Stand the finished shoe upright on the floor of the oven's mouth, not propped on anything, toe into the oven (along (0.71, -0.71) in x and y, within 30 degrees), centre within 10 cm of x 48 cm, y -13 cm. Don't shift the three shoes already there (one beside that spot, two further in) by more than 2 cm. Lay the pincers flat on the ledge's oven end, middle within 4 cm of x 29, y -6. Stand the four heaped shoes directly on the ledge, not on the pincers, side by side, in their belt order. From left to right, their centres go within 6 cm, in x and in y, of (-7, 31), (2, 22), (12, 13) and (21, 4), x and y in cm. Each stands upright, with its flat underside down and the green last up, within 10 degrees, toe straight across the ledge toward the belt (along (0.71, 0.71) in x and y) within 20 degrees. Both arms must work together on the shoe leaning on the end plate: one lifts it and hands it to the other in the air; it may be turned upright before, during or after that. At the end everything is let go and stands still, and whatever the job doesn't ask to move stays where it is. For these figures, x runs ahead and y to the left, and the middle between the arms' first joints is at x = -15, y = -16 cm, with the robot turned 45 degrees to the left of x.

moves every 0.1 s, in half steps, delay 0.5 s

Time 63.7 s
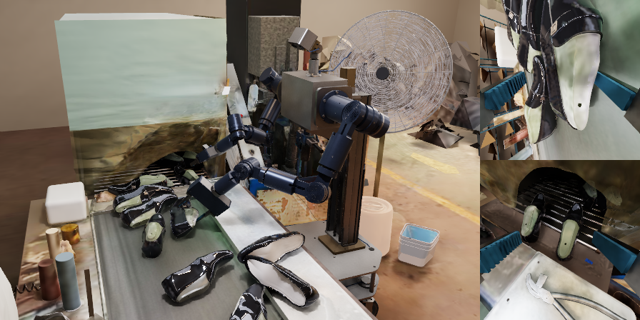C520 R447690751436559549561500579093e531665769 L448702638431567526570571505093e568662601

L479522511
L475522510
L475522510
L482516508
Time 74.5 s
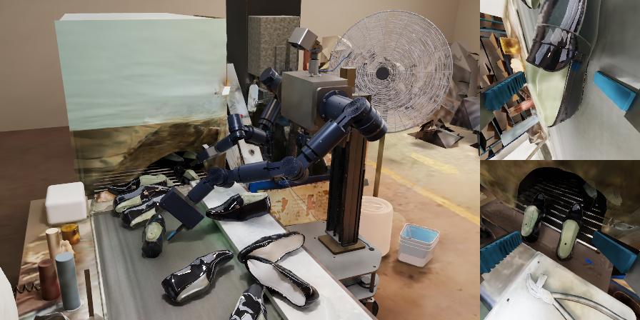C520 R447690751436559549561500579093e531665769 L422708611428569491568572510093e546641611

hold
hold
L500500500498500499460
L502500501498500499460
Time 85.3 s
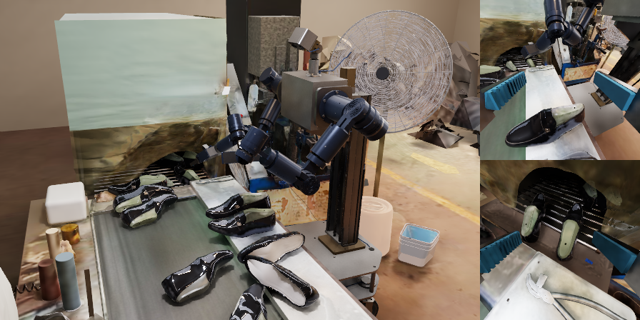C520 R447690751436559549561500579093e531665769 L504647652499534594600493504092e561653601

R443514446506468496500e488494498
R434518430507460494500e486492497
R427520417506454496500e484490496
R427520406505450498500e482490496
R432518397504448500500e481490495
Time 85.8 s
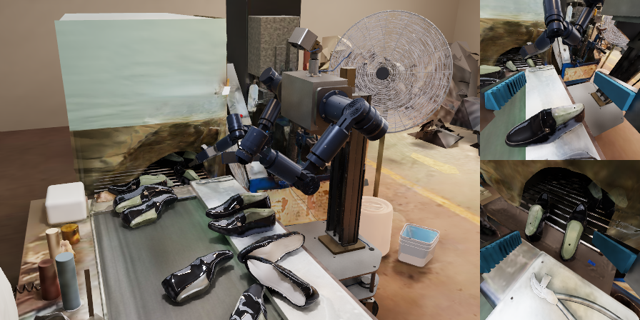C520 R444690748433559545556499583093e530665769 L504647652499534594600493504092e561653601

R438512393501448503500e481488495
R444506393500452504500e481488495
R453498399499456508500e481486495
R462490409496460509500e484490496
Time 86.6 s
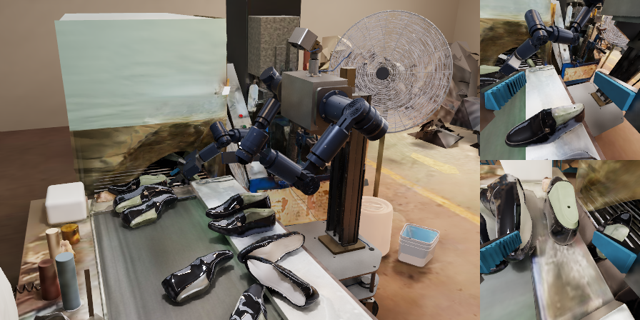C520 R417696709418557496489491599093e523661767 L504647652499534594600493503092e561653601

R497498490e498498499
hold
hold
hold
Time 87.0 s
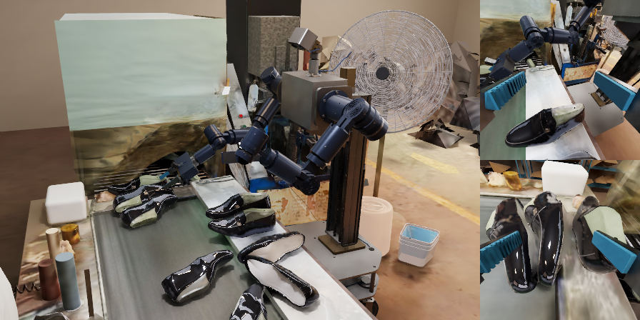C520 R412694694418551476467492594093e520659766 L504647652499534594600493503092e561653601

hold
R494502500499496497466
R488506498498492495466
R477514498495488490483
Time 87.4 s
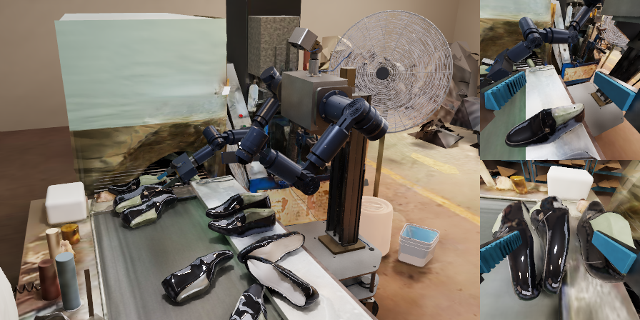C520 R411693692418550473465492593093e520658766 L504647652499534594600493503092e561653601

R471518498494484487495
R475518499495490490500
R484520498498496495500
R491516496
R494512498
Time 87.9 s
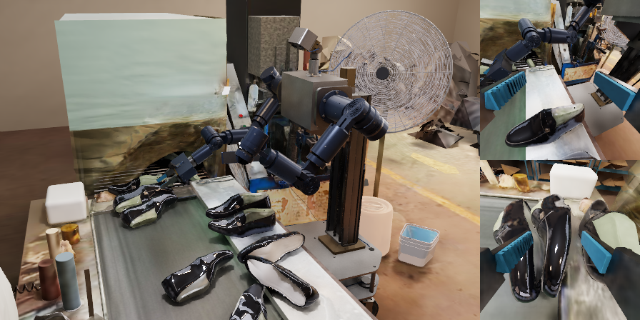C520 R409695691421552469460493591063e518658767 L504647652499534594600493503092e561653601

R496506499
hold
hold
hold
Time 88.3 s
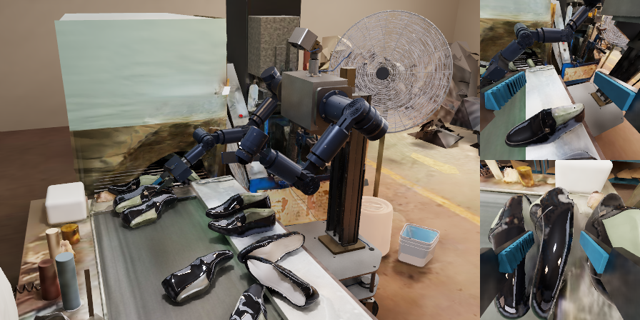C520 R405699690426556463453497588060e512657769 L504647652499534594600493503092e561653601

R500502500
R500506500
R500514500
R499520502
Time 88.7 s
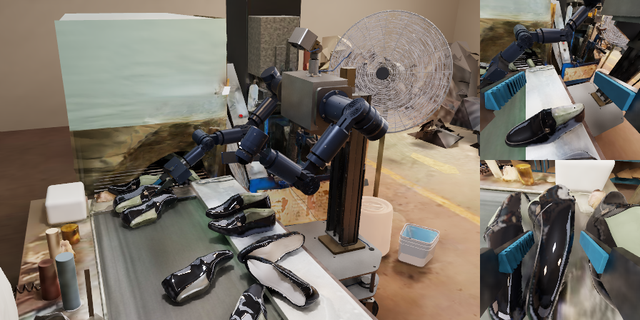C520 R405700690426556462453497588060e511657769 L504647652499534594600493503092e561653601

R499522502
R500522500
R500516500
R499512502
R499506502500500500460
R499502502500500500460
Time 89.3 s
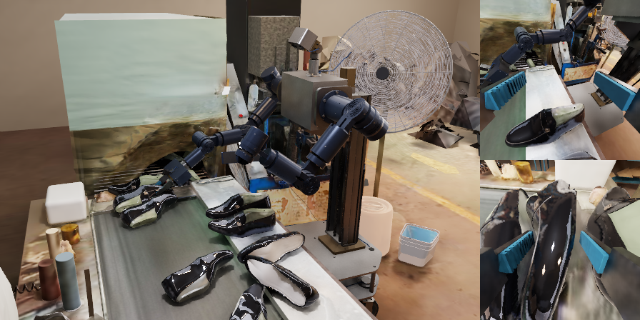C520 R404703690426556462453498588060e511657770 L504647652499534594600493503092e561653601

R499502502500500500460
R499502502500500500460
R500500500500500500460
R499500502
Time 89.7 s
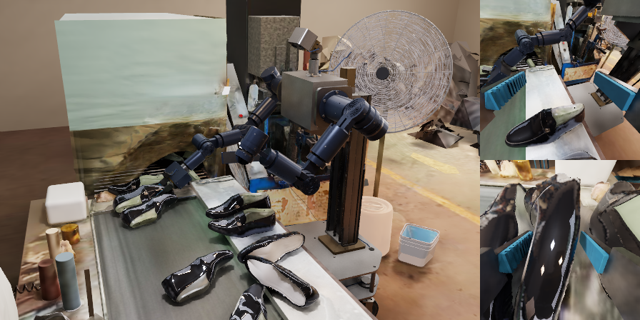C520 R404705690426555462453499588057e510656770 L504647652499534594600493503092e561653601

hold
hold
hold
R504490501497504497490
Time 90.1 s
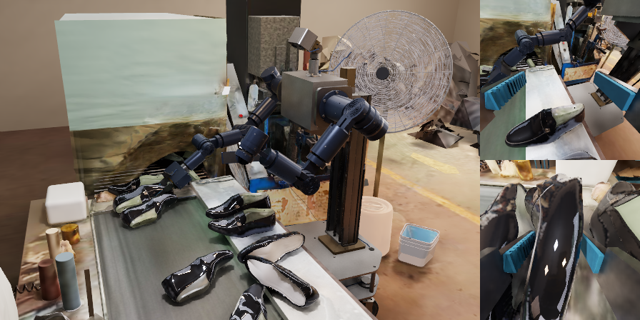C520 R404706690426555462453498588054e510657770 L504647652499534594600493503092e561653601

R505478504495506492490
R511454504487512484490
R517434506481520478490
R519428505472530472490
R521430506463536469490
R523432507458542465490
R523436507456546464490
R521442506456550464490
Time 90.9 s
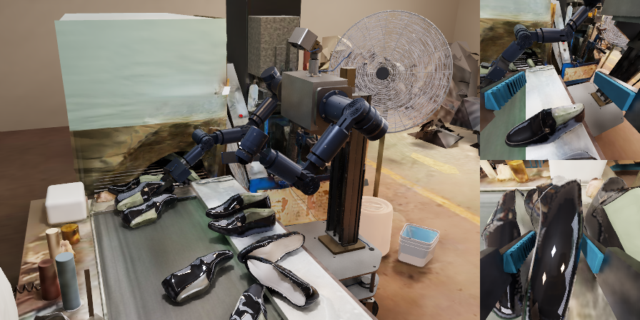C520 R406700692429560464460507592054e512656769 L504647652499534594600493503092e561653601

R519446505455552466490e491474484
R518448504456552469490e489478489
R514452508458552469490
R525444503466538472490
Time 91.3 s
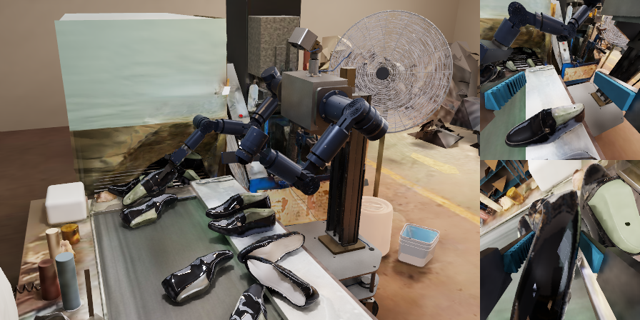C520 R411686694435568466495540591054e514651763 L504647652499534594600493503092e561653601

R535438498474526477490
R552430492483510483490e497486492
R567426487489496489490e492494499
R582440486491480495490
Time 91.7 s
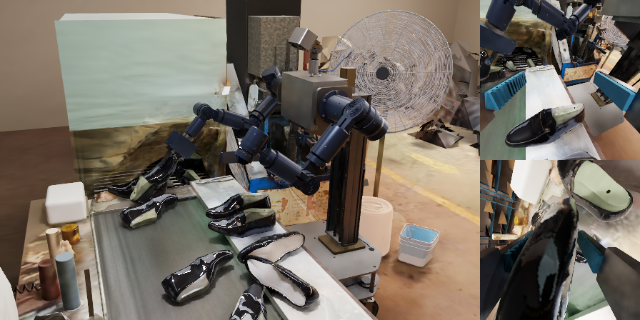C520 R415675696440573468542563566053e514645759 L504647652499534594600493503092e561653601

R595456487495468496490
R607472487497460497490
R615472486497456501490e508530514
R615476484496456500490e497530520
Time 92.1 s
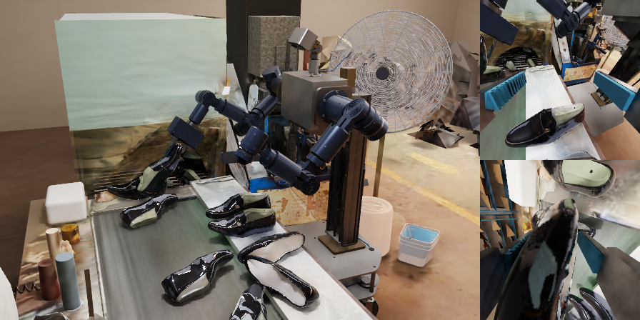C520 R424662695447577464561564547053e514641755 L504647652499534594600493503092e561653601

R611478489497456501490
R613476489497454501490
R616474486497454501490
R616472486497456501490e492504505
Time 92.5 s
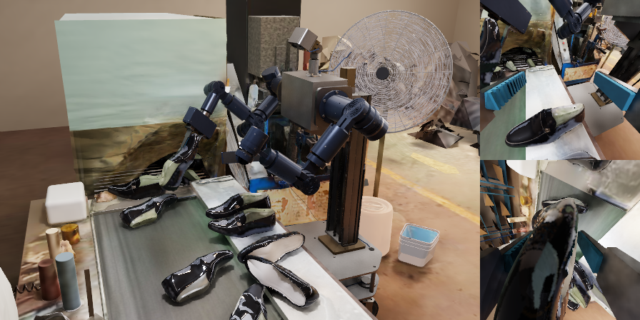C520 R445653693460577450549564559053e518643755 L504647652499534594600493503092e561653601

R616474486498456499490e485502507
R609476490497456501490
R605474488497456501490
R578480491497468501490
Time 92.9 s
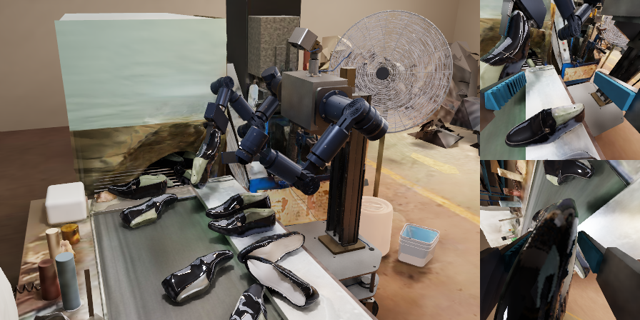C520 R469648690478575438526566571053e519647757 L504647652499534594600493503092e561653601

R552488494498480499490e482500508
R522494498498492499490e476504512
hold
hold
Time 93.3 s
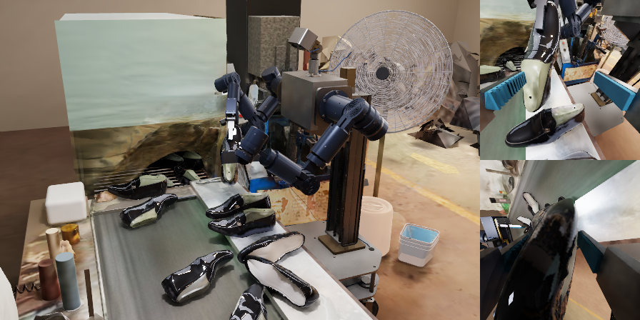C520 R494643688500574433502567574053e519647757 L504647652499534594600493503092e561653601

hold
hold
L501502515499500502500
L501504530496500505500
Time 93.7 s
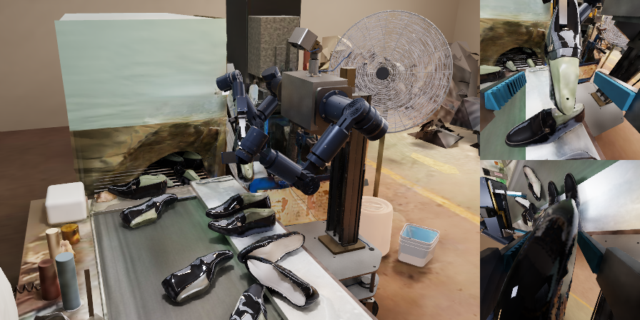C520 R503640687508574433492568573053e518646756 L504647652499534594600493503092e561653601

L501508549495502507500
L499512564496504509500
L500514558497502507500
L499514547
L498514538
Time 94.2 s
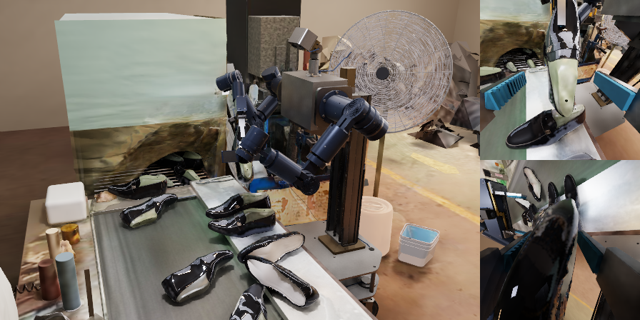C520 R503640687508573433492568573053e518646757 L504646654499535594600495503092e561653602

L500514534
L501514532
L500514534
L499510525
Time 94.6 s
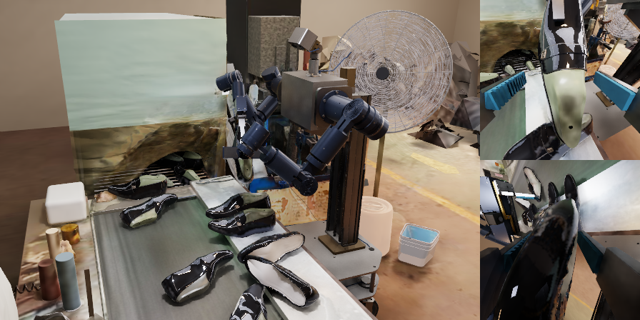C520 R503640687508573433492568573053e518646757 L504649665498537593600500502092e561657609

L500508517
L500504511500502500460
L499500504499502502460
L498500499500500500460
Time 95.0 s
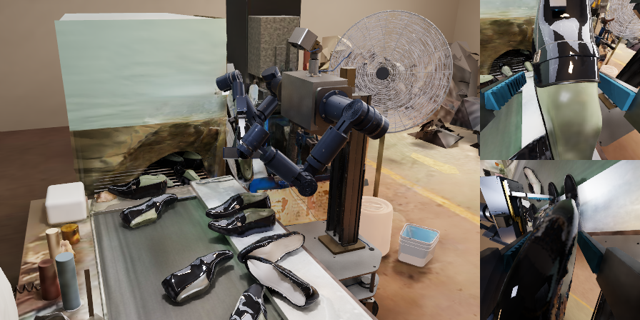C520 R503640687508573433492568573053e518646757 L504652673498537593600500502092e561660613

L500500500500500500460
L500500500500500500460
hold
hold
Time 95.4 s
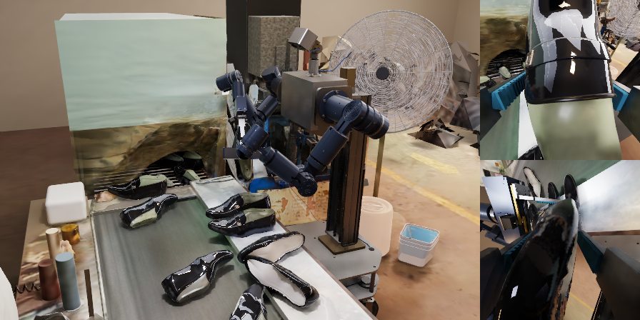C520 R503640687508573433492568573053e518646757 L504653676499537593600500501083e562661615

hold
hold
R498500499500500500533
R500500500500500500533
R500500500502500501524
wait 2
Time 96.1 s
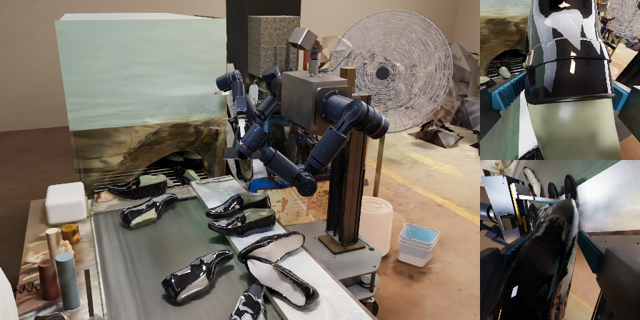C520 R503640687508573433492568573053e518646757 L504653676499537593600501501083e562661615

hold
hold
R478502502500512500500
R456500505500526500500
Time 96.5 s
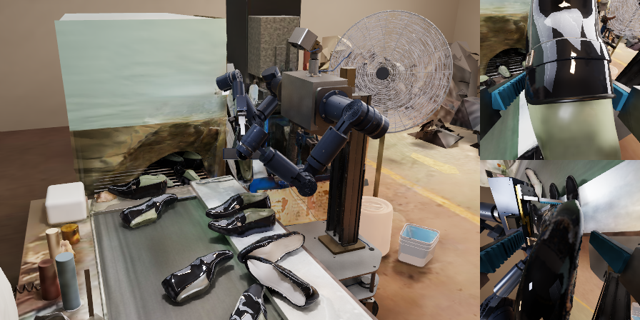C520 R503639686508573432492568572086e517646757 L504654676499538593600500501083e562661615

R425498506497542501500
R404496506497554501500e471508519
R390476508489560507491e469508520 L499504504493494497490
R379456508480562514491 L496510505488488493490
R378446507475564516500 L490520509475476486490
R378442507472564517500 L486528514465464478490
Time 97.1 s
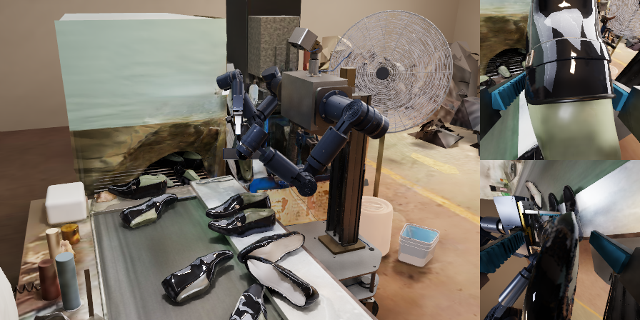C520 R496639687499573431502569573086e517646757 L504654676499538593600500501083e562661615

R404452506478548513500 L485532518461462479490
R428464505485536511500 L485534518457460477490
R463482501493520506500 L480532518464456476490
R492496499e485498505 L479528522472454477490
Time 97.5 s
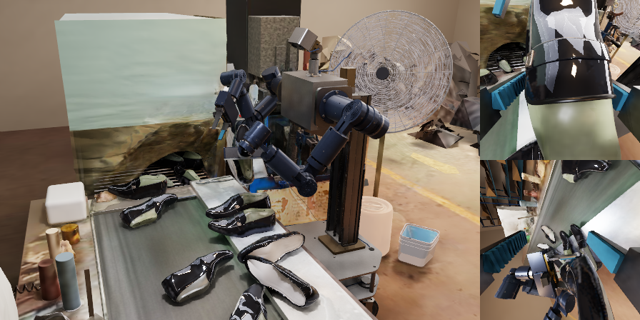C520 R472633688464564432529577557079e513648760 L503656677494545589599495509083e562661616

Re484500509 L475528527481448476490
L472526530491442479490
L471526532495440479490
L473528532496440477490e489488534
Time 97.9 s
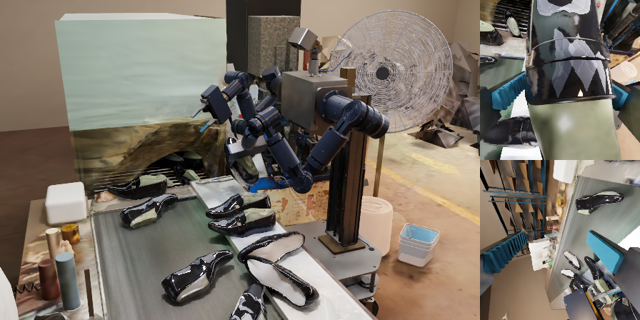C520 R453624690437550441537586534078e513649760 L500663680481570568590484541083e559660622

L471526532495440479490e482480530
L470526529493442480490
L472534530496444481490
L473540531499444485490
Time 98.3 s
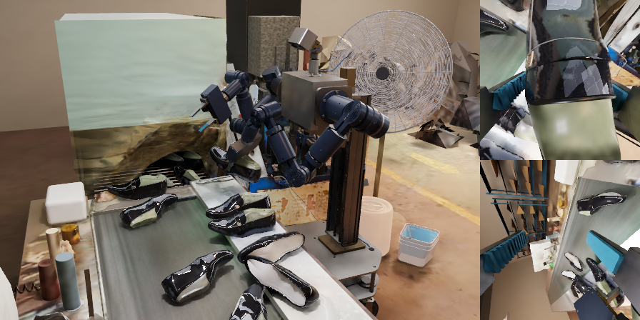C520 R453623690436550441537587533078e512648761 L495669686471582549561476576083e556659632

L477554528502456490490e501500513
Re489500507 L481564527505468493490e504508495
Re489500507 L487570523501484496490
L486572525500494500490
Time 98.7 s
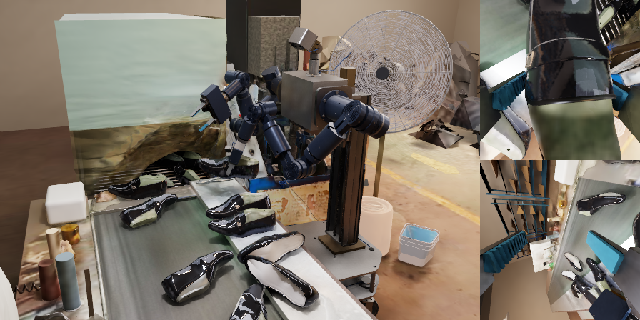C520 R453623690436550441537587533078e511648761 L488675693467589532516472595083e554656641

L490560522
L493548519
L495528513
L496516509
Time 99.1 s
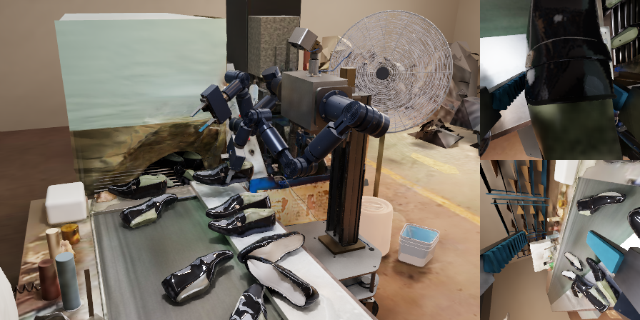C520 R453623689436550441537587533078e511648761 L484687699466591523485470594083e555656646

L497506503
hold
hold
hold
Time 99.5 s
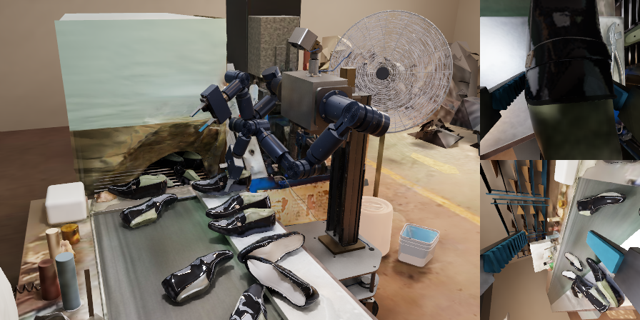C520 R453623690436550441537587533078e510648761 L482699703466591523484470594083e557659647

L500502500
L500504500
L500504500
L500504500
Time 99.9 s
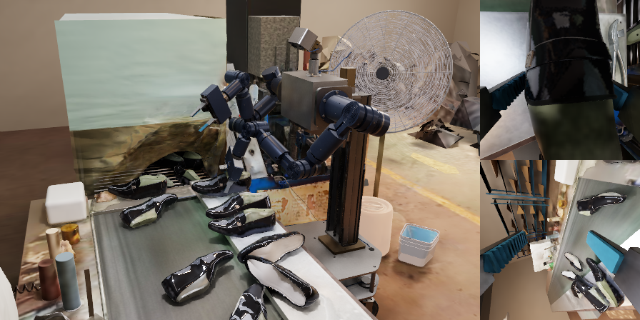C520 R453623689436550441537587533078e510648762 L482701704466591523484470594083e558659648

L500506500
L500506500
L500506500
L500506500
L501506498
L501504498
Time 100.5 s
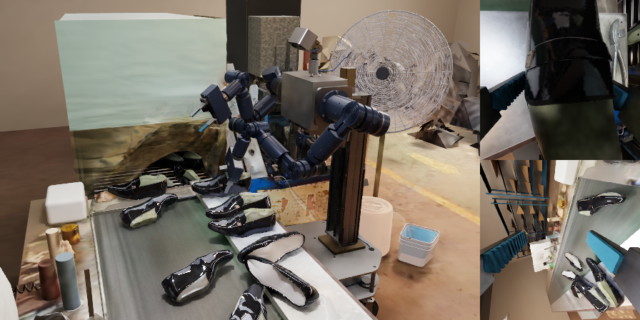C520 R453623689436550441537587533078e510648762 L482701704465591523484470594083e558659648

L500500500
hold
hold
hold
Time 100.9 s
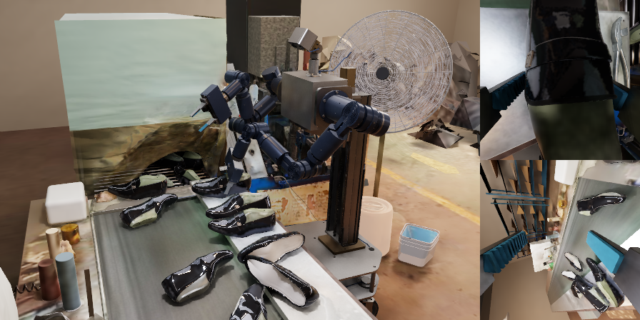C520 R453623689436550441537587533078e510648762 L482702704465591523484470594083e558659647

L500500500500500500514
L500500500500500500511
L500500500500500500507
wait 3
L499492497
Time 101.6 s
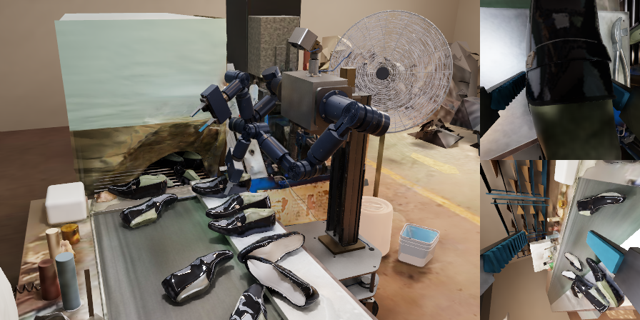C520 R453623689436550441537587533078e510648762 L482702704465591523484470594090e558659647

L498486495
L493468489
L491452484
L495438473503510503500
L501430464505520504500
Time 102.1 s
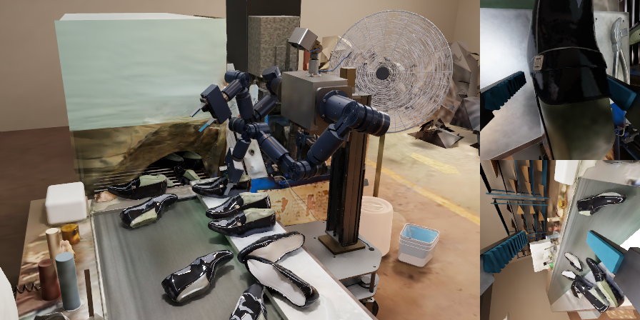C520 R453623689436550441537587533078e510648762 L482702704465591523484470594093e558659647

L515432450512538509500e486496418
L524432436517556513500e495502389
L531440428519562518500
L534448432519560522500
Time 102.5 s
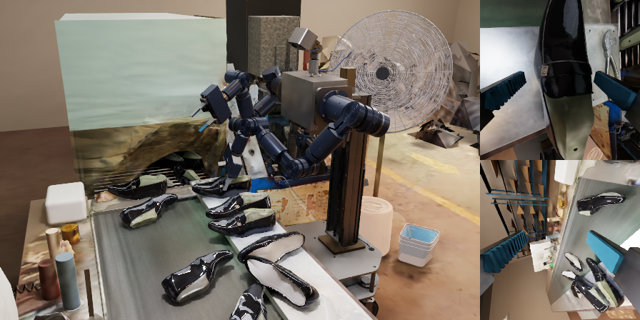C520 R453623689436550441537587533078e510648762 L480694702465590524486469594093e556657645

L536448432522560526500
L536446432525560529500
L536446432528556534500
L534446434529552537500
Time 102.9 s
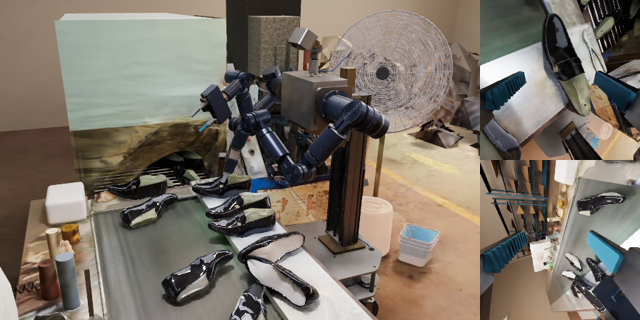C520 R453623689436550441537587533078e510648762 L484679690469584544521461590093e554657629

L536446432530550539500
L537444431532548540500
L538442429532544540500
L538438427532538540500
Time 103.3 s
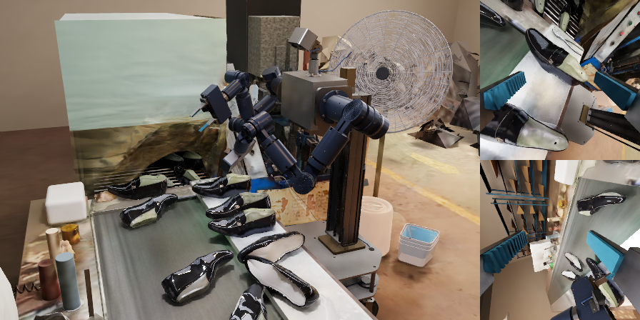C520 R453623689436550441537587533078e510648762 L492667676479568570567458561093e559657610

L529454447523526530500
L519470467514516518500
L510486485507508509500
L502496494
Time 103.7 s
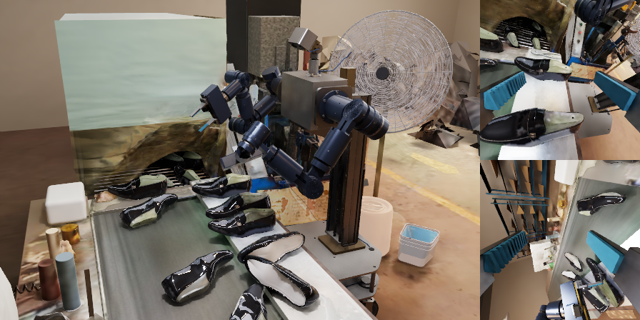C520 R453623689436550441537587533078e510648762 L500656662492545589594475522093e564656598

hold
hold
R498502499502498501500e499502502
R489510496506496507500e501504503
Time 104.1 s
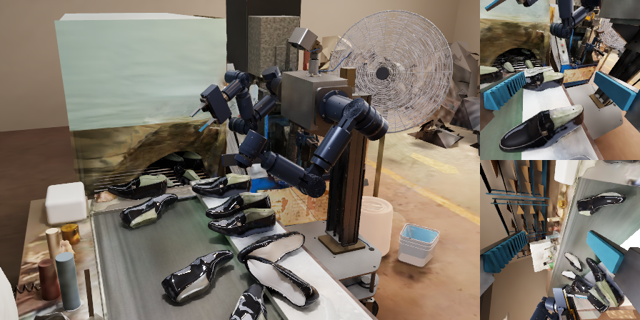C520 R453623689436550441537587533078e510648762 L505648652500531595600492502093e565652593

R476520489513496511500e502508505
R465532485520494516500e500508504
R456542481526490521500e502510507
R450554479533488525500e503512508
R446564478539486527500e503514510
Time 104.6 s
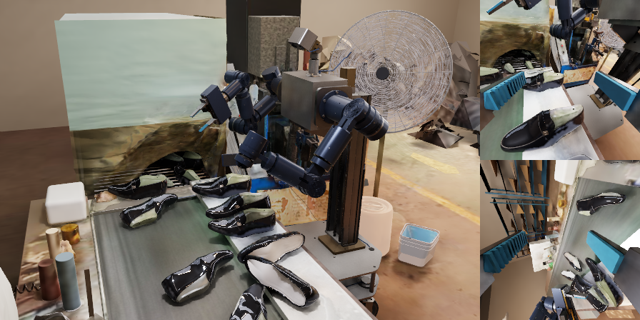C520 R453624689436550441536587534078e510648762 L505647652500530595600493502093e565652593

R442576478544482530500e503514510
R441584480547480533500e504516512
R445592481549478534500e504518512
R450598485552476532500e504516512
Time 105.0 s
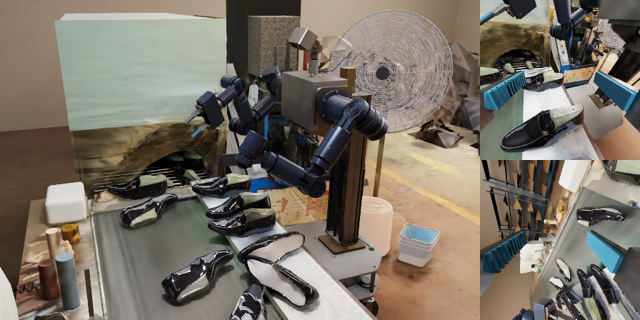C520 R445631686433550446521584551078e510650763 L505647652500530595600493502093e565652593

R453602489554474533500e504516512
R460604493554474531500e506516513
R467606498553472529500e506516513
R473604498551472528500e506516513
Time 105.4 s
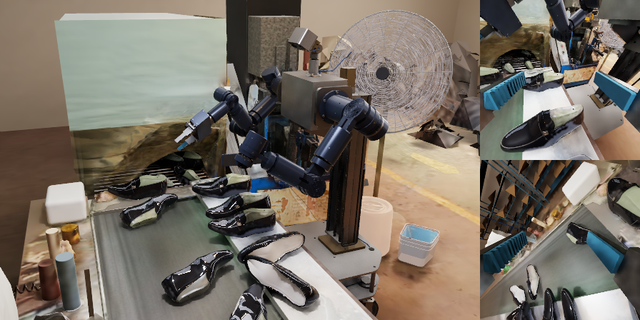C520 R433647681427551453494563577078e511653765 L505647652500530595600493502093e565652593

R480598503546474526500e506514513
R488588504541474522500e505514510
R492580505536478518500e503510510
R496564505531482514500e502508505
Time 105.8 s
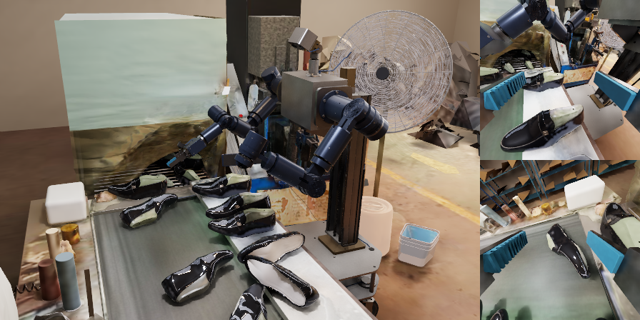C520 R423669678424550459466523591078e512657768 L505647652500530595600493502093e565652593

R498546506522486510500e502506505
R499526504511492506500e502506505
R499510502e502502501
hold
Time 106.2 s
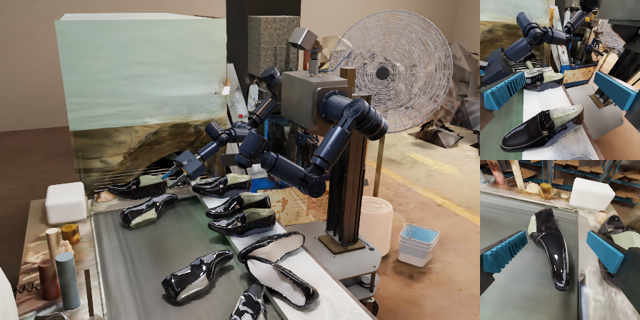C520 R419689679422549461448485584078e513659770 L505647652500530595600493502093e565652593

hold
hold
hold
R494506498
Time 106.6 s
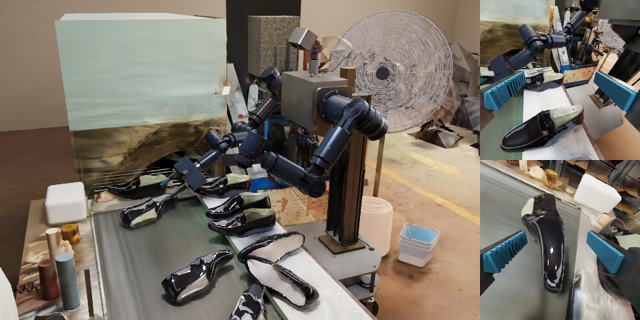C520 R419697679422549461443470576078e513661771 L505647652500530595600493502093e565652593

R487512495
R478518492
R470522489
R476522491
R485522494
R493526495
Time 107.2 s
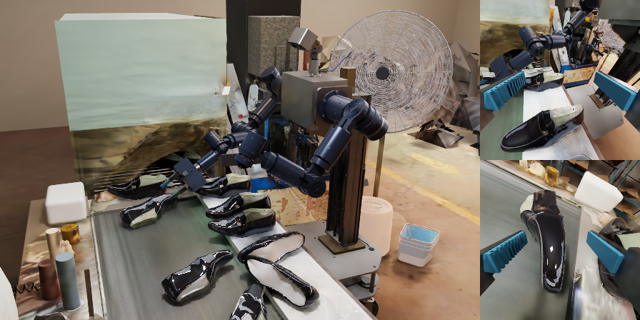C520 R418699680422550461442469576078e513660771 L505647652500530595600493502093e565652593

R495526496
R494524498
R495524496
R497518497
